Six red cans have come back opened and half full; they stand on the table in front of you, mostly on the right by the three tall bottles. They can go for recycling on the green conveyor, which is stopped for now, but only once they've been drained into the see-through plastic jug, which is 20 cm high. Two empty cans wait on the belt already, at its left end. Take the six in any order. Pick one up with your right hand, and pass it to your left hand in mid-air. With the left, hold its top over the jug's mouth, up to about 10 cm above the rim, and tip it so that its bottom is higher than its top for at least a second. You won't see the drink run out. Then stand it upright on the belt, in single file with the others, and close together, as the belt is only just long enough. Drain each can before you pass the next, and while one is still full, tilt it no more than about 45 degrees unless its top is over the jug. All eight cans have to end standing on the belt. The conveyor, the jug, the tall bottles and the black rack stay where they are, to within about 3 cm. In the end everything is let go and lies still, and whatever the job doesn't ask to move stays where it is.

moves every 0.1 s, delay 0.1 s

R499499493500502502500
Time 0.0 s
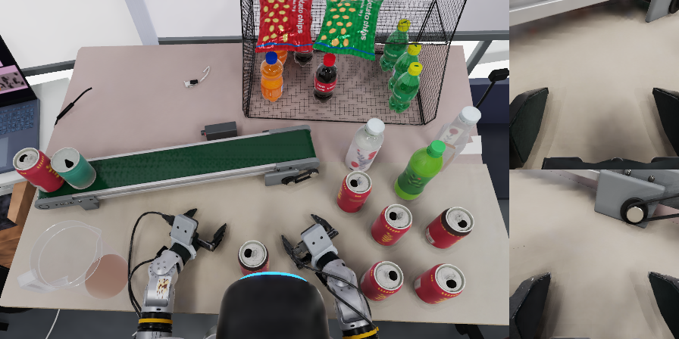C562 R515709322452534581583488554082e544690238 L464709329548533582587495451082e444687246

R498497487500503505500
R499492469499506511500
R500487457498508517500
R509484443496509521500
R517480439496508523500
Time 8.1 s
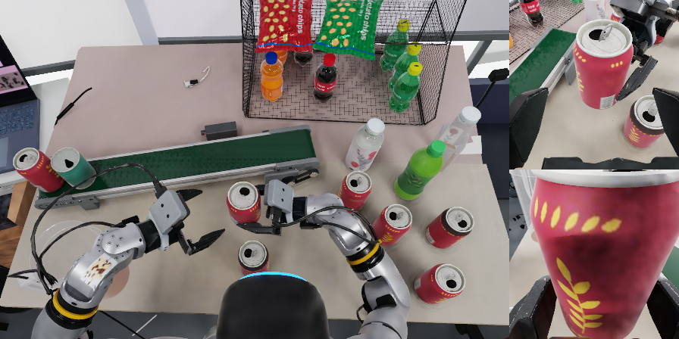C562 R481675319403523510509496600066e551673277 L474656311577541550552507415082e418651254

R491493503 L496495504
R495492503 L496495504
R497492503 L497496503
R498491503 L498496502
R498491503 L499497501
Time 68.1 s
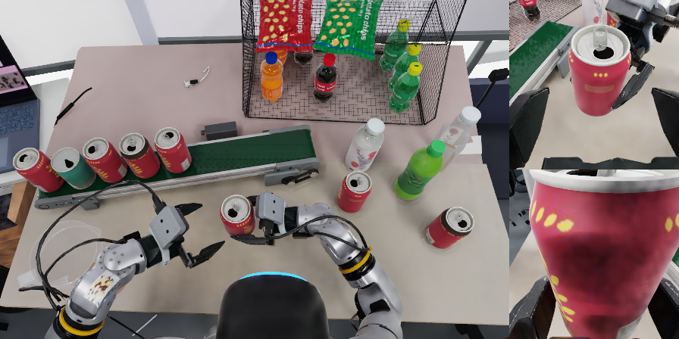C562 R480679314403524509508495600066e549677274 L474661307576539551554505416080e420658251

L519507511
L517511509
L516511509
L518509511
L515508509
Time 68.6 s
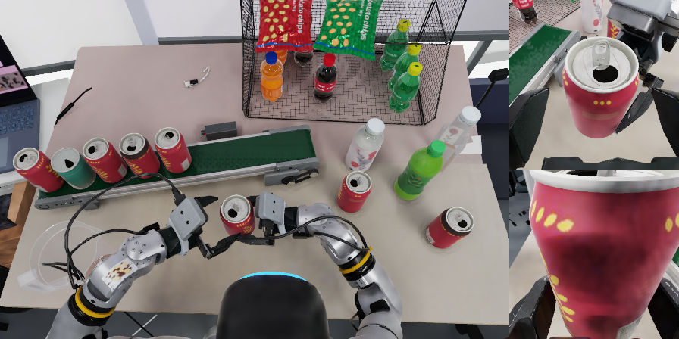C562 R480679314403524508507495600066e549677274 L482664312577539550553504415080e421658258

L511507507
L509506506
L508505506
L508504506
L508503506
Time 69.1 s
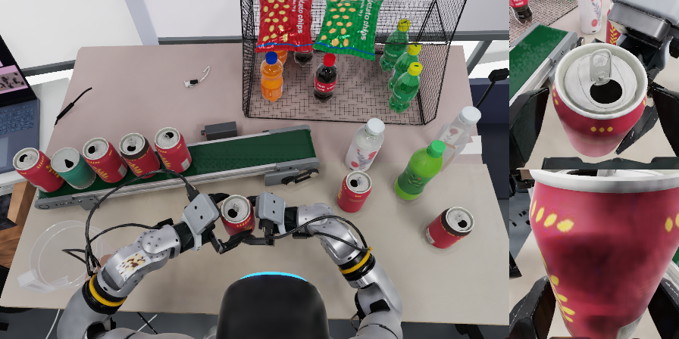C562 R480679314403524508507495600066e549677274 L486666314577540550553503415080e422659262

L506502504
L504501503
L504501503
L504500503502500500469
L503499502502500500469
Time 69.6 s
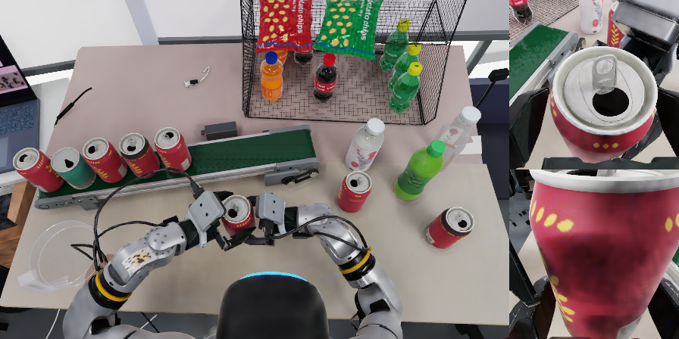C562 R480679314403524508507495600066e549677274 L488668316577540550554503416069e423660264

L501499501502500500481
L501498501502500501484
L501498501502500501484
L501499501501500501484
hold
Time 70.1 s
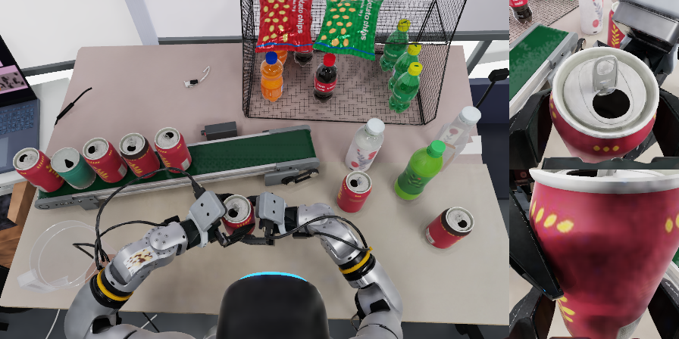C562 R480679314403524508507495600066e549677274 L488668316577540550554503416066e424661265

hold
hold
hold
R499500500500500500517
R499500500500500500517
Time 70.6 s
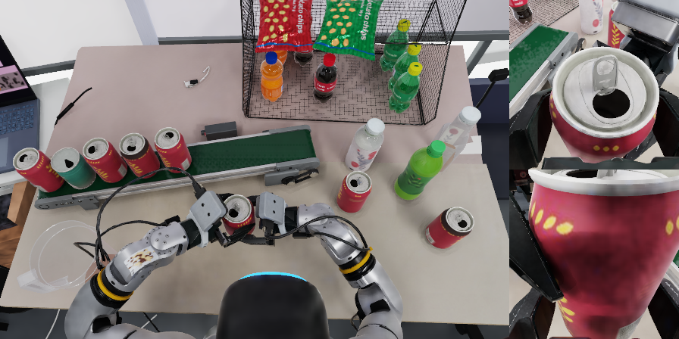C562 R480679314403524509508495600069e549677274 L488668316576540551554504416066e424661265

R499500500500500500513
L502498499
L502498499
L501498499
hold
R509498500
R517496499
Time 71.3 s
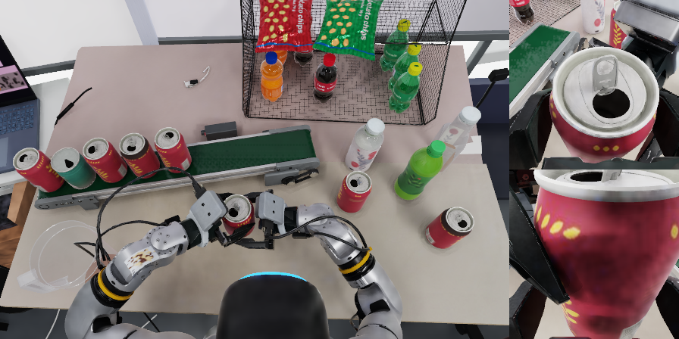C562 R480679314403523508507495600081e550677274 L488668316576540551554505416066e424661265

R535493498 L495497502501497499490
R547491496 L490496505502494498490
R561498497499505501500 L476491510503486496490
R566505498498508502500 L466486514505480495490
R571517500498513503500 L453480516506473493490
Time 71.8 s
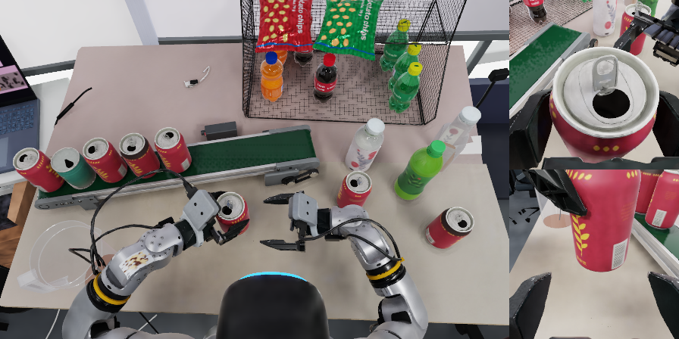C562 R498679313404525511511497599081e559675266 L483667318572537559562503422066e423661261

R572522502498517504500 L447476517508470491490
R574528503497523503500 L441474514508467490490
R576528505497527502500 L440472511509467490490
R574526510498531501500 L439473506509467490490
R573524515499533500500 L438475502509468490490
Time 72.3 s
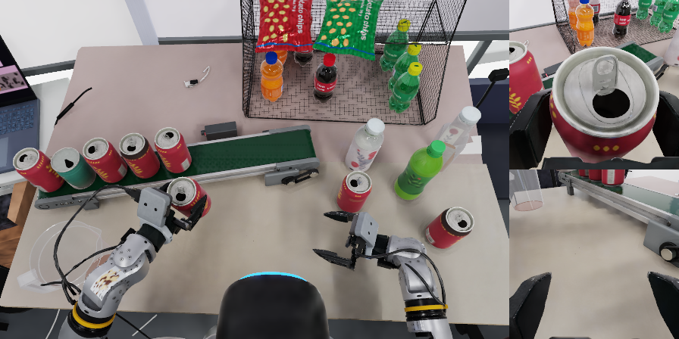C562 R528692312410522538540505592081e566677249 L459659325541523588591498458066e422664251

R563521524500533499500 L438478497509468490490
R557520530500531497500 L439479493509468489490
R544517530500526496500 L441481489509468488490
R536514528500522496500 L442482485509469488490
R524511519500515497500 L446485482510470487490
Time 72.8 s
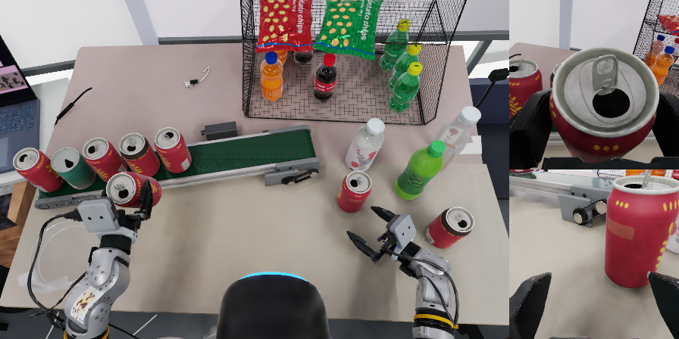C562 R551699323435523572575504566081e564679246 L433650324496508600598483505066e425669245

R517508512499510497500 L448487479510471486490
R510506504499505498500 L453491478511473484490e508511495
R507504501499503498500 L457492477512474483490
R505503499 L464495480513476481490
R503502499 L469497483514478480490
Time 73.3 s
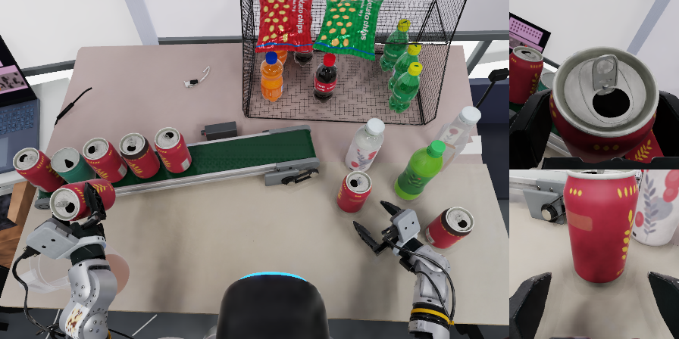C562 R556702327444524579582503557081e563680248 L411645315456498590580455539066e429675244

R503501499 L476498488516481480490
R503501498 L481501492517483479490
R502501498 L487502495518485479490
R502501498 L491502495518485479490
L496500495518487480490
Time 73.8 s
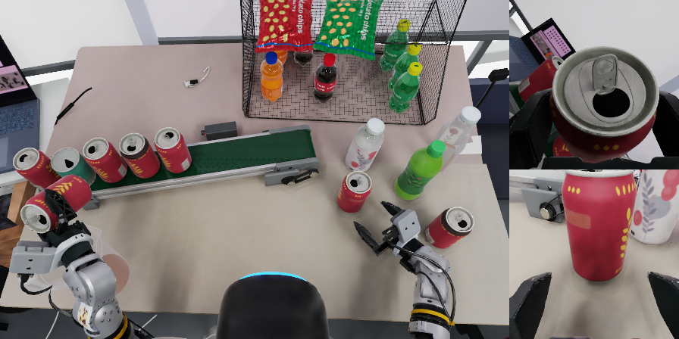C562 R556702327444524579582502557081e563680248 L400644310429498570541418539066e437682254

L499499495519488480490
L503497495521489481490
L504497495522489482490
L507495494523490483490
L509494493523491484490
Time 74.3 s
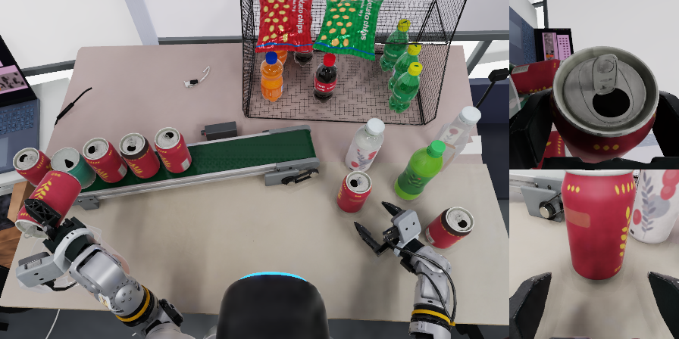C562 R556702327444525579582502557081e563679248 L398644307416505555502401512066e448683268

L512492491524492485490
L513492491525493485490
L512491492523494488490
L511491494521496491490
L509491497514497496490
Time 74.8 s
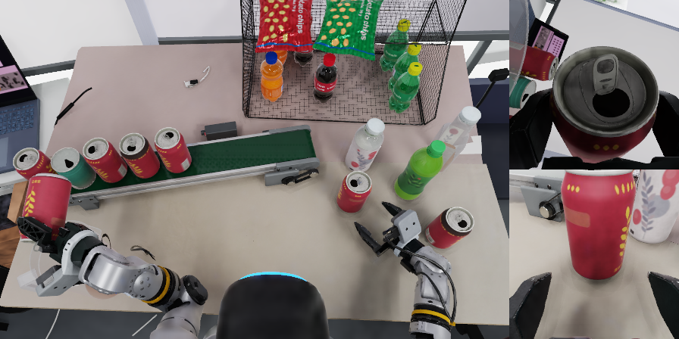C562 R556702327444525579582502557081e563679248 L400644302412511546476406475066e458681277

L509492499510499499490
L507491502504500502490
L507491504502502503490
L506490506500503504490
L507491506500503505490
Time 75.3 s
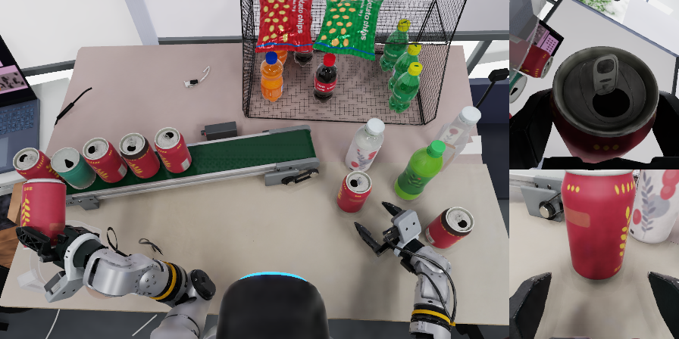C562 R556702326444525579582502557081e563679248 L401644300411512543472410466066e461680279

L507490506500503505490
L507491506499503505490
L505493505499503504490
L503496503499502502490
L502498502
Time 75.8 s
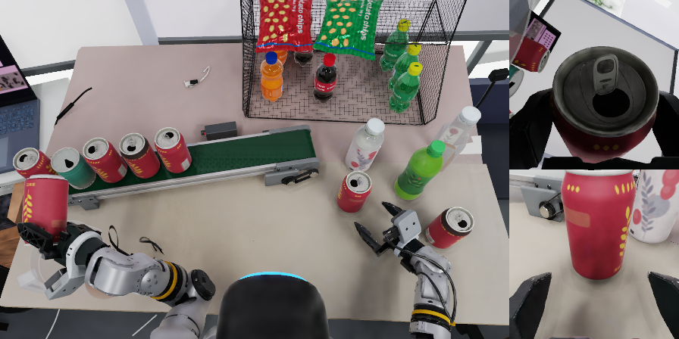C562 R556702326444525579582502557081e563679248 L402642301411509545474409467066e460680279

hold
hold
hold
hold
R495500507 L501499504498501503490
R491499514500501500500 L503498508495503505490
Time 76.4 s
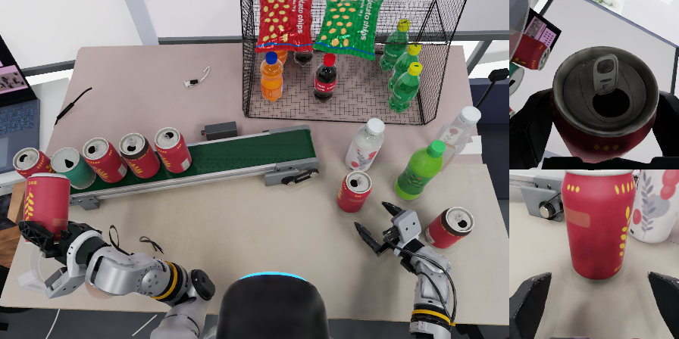C562 R556702327445525579582502557081e563680248 L403642302412508546474409467066e460680279

R485501521 L509496521487507511490
R482505522499501501500 L514495531481511515490
R482508522 L522494541477514519490
R483509521 L527494546477516520490
R485509519 L535496550476518521490
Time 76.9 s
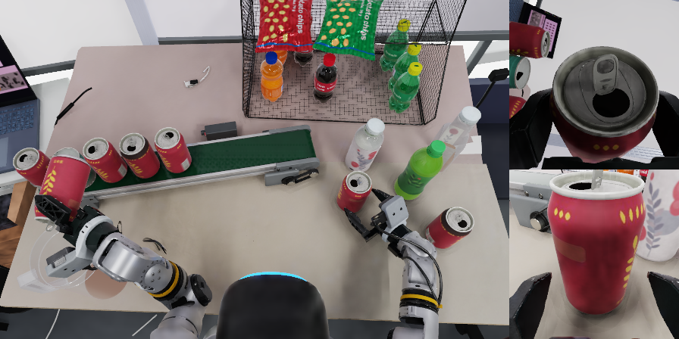C562 R550702337446524580583502555081e560680256 L410639314419502558493400494066e459680278

R486508516 L538497550477517522490
R489507511 L543499549477517522490
R491505508 L545499549477517522490
R493502505 L548499547478517522490
R494501503 L549502545478517522490
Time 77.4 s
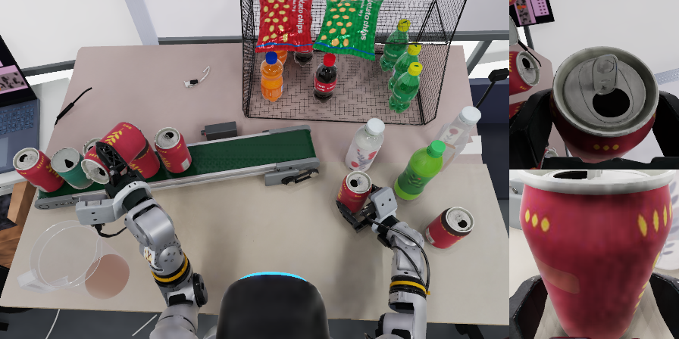C562 R548704341446525580583502555081e558681261 L427638333435500576525406522066e457679279

R495500502501499500469 L549506542477516522490
R495499502501499500469 L548507540477515523490
R495499502501500501481 L547512537477515522490e510484515
R495499502500499501485 L544515534477514522490e512484515
R495499502500499500485 L538520529477513522490
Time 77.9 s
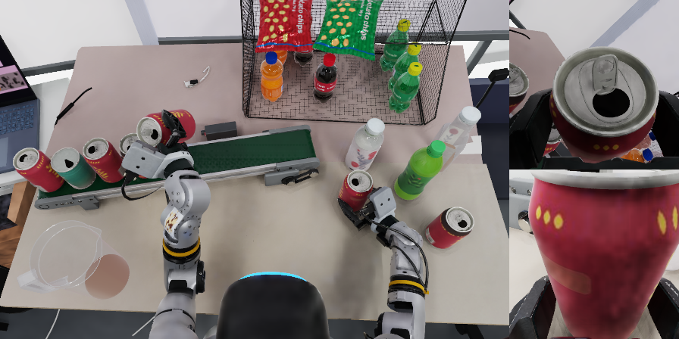C562 R547705341447525581584502555066e558681261 L449641351455509589563433539066e458672286

R496499501500499500485 L531522526477511524490
R498499501 L524528522477510524490
L519530520477510523490
L512533516479509521490
L507534514481509519490
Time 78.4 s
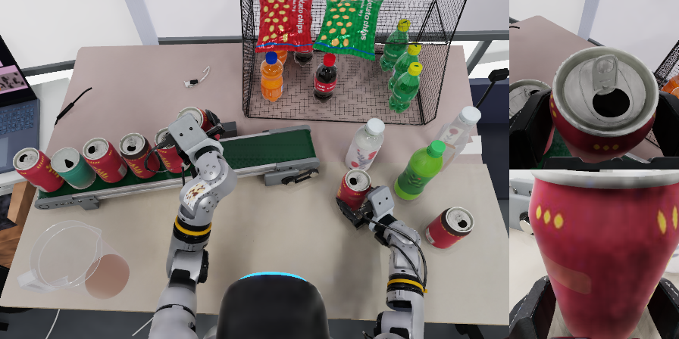C562 R546705342446525580583502555066e557681261 L462655361465527590589481541066e460667290

L503531510487508514490
L501525508491507509490
L500518505496505504490
L499516503498504501490
L498511502501503499490
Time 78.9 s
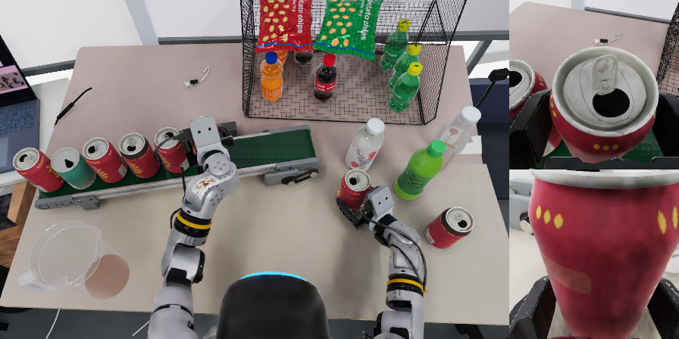C562 R546705342446525580583502555066e557681262 L464670364471537588595503530066e458666289

L498505503503502498490
L498501503504501498490
L498499503504500498490
L497497502503499497490
L498498501502499497490
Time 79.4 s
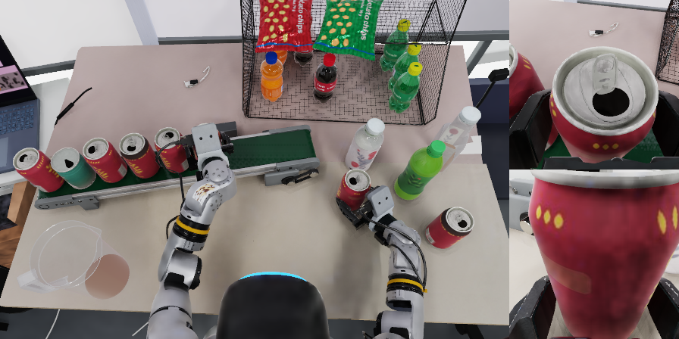C562 R546705342446525580583502555066e557681262 L464674364474537589596504527066e456669288

L498498501502499497490
L498498501502499497490
L498498501
L498498501
L499498500
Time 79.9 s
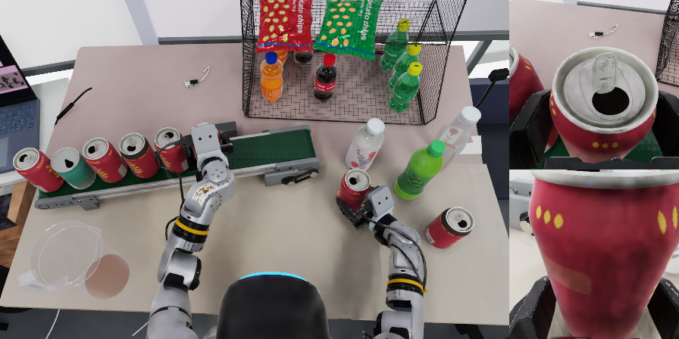C562 R546705342446525580583502555066e557681262 L464674364474536590596503527066e456669288

L499498500
L499498500
L500498500
L500498500
L500498501
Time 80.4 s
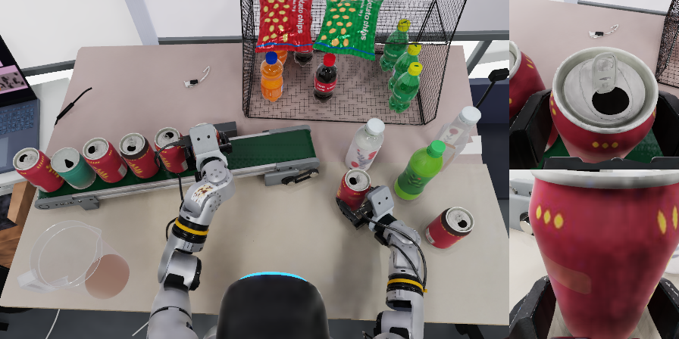C562 R546705342446525580583502555066e557681262 L463674364474536590596501527066e456669287

L500498501
L500498501
L500498501
L500498501
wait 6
L500500500
L500502500
L500502500500500501514
L499502499499500501507
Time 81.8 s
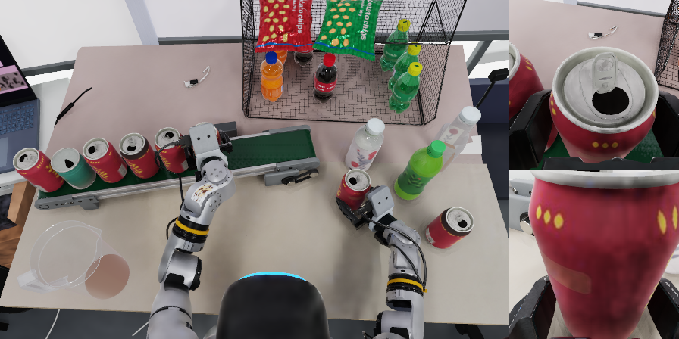C562 R546704342446525580583502555066e557681262 L464674365474535590596500528068e456669288

L500503499499500501505
L500504499
L500504499
L500504499
L500504499
R500496499500499500490 L500504499
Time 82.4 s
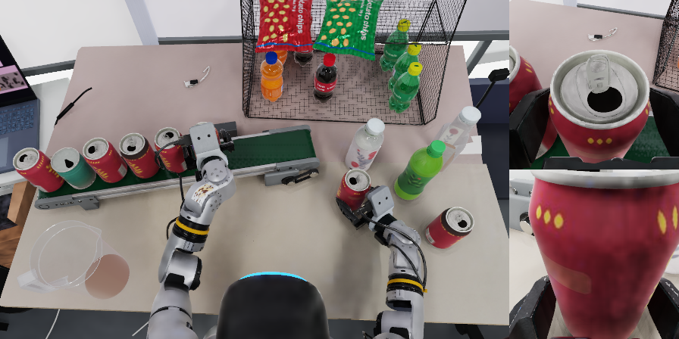C562 R546704342446525580583502555066e558680262 L464673365474535590596500527073e456669287

R500492499500497500490 L500503499
R496487497500494500490 L501500493
R493484496500493500490 L503497488
R483481493500489500490 L509490474500501499500
R476481490500487500490 L513484463501502498500
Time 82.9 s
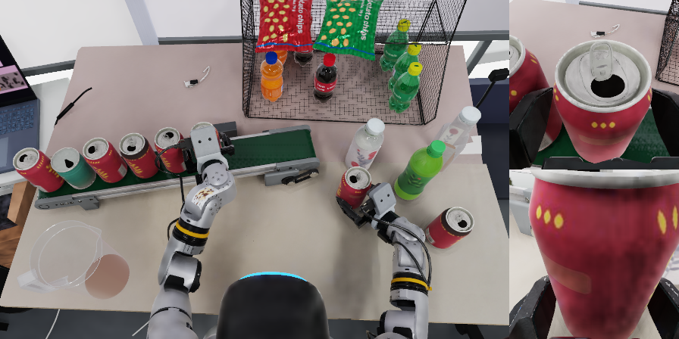C562 R545700341441525577579502561066e559679262 L464674362473536589596502528073e456671286

R464482485499483500490 L517485458504511496508
R456482482499481500490 L518488460507519495508
R450486480499479500490 L516493465508527495505
R448488479499479500490 L519495469508533496500
R447489479500479500490 L518496471506536497500
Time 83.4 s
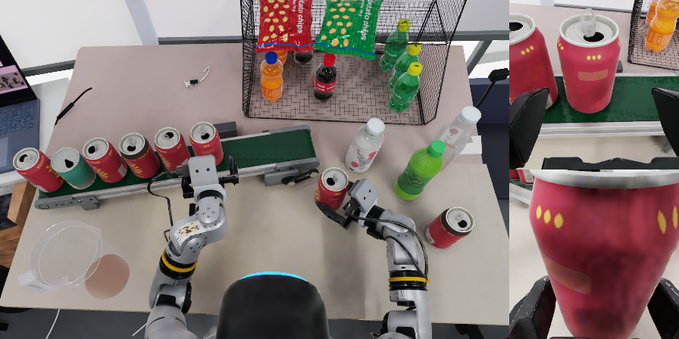C562 R529692335423525559561502579066e560678262 L469671346495532595600497506081e449677277

R445491478500479500490 L519496471505537498500
R446493477500479499490 L518493469503536499500
R447494477501479499490 L517493467503536500500
R451496478502480498490 L516492463502535501500
R455498479502482498490 L514492460501534502500
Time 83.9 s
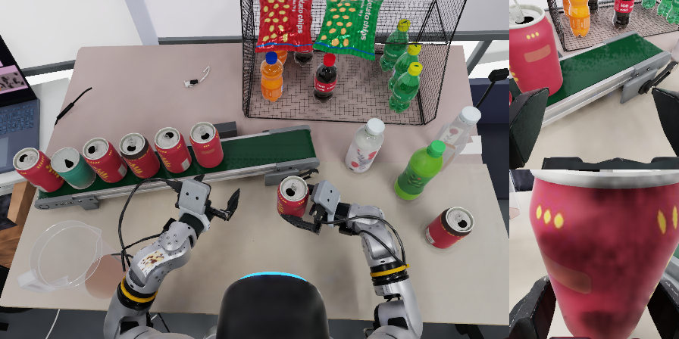C562 R504687326408524531531499595066e556678267 L477672330550530581585498448081e431674263

R462499481503485497490 L511489462502531503500
R467499483503486497490 L510490464502528503500
R474500487502489498490 L507491470502522502500
R478500489502491498490 L505493475502517502500
R485501492501494499490 L502494484502511502500
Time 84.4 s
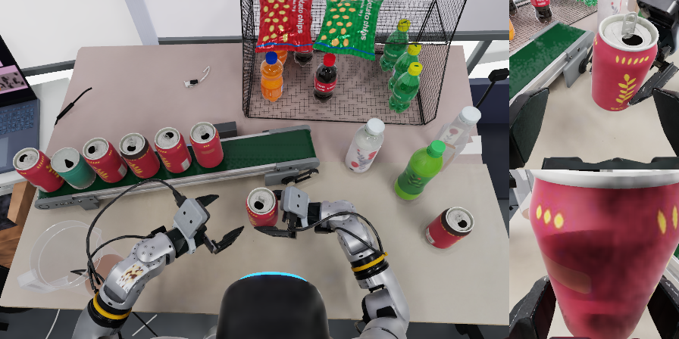C562 R490686320404526513512494599066e552678271 L481670314577533555558502418081e424667255

R489501495501496499490 L500495490502507501500
R493500497 L498496496
R496500499 L496498499
R498500500 L496498501
R498500500 L496499502
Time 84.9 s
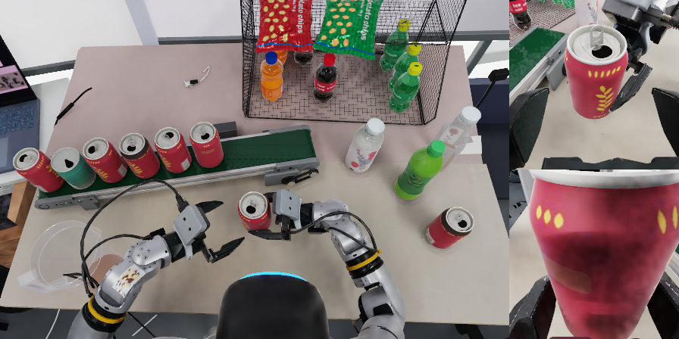C562 R488686319404527510509493599066e551678272 L482669311580533550551503414081e423666254

R498500500 L496499502
L496499502
L496499502
L498499502
hold
hold
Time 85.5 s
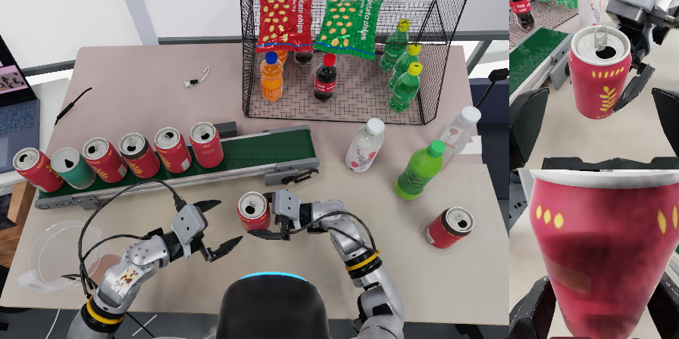C562 R488686319404527510508493599066e550678272 L481668312580532551552504415081e423666254

hold
L510503506
L520506512
L518507509
L516512508497499501500
L515512509
